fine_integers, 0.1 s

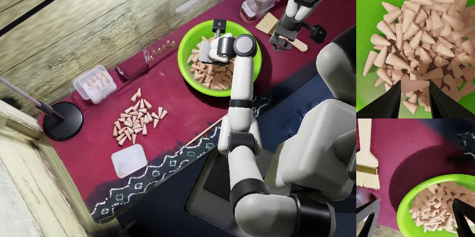R 166 -391 199, -1 -1 -100, 1 100 -1, 89. L 345 -267 114, 7 -27 -96, -95 -30 2, 34. Camera 241 249 1168, 11 -24 -96, -90 -44 1
16598,-39115,19910,-186,-31291,84,8928,34524,-26696,11352,23786,-17357,3238,3379

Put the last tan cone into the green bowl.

16593,-39105,19921,-166,-31281,100,8928,33905,-27543,10542,23611,-17435,3370,3216
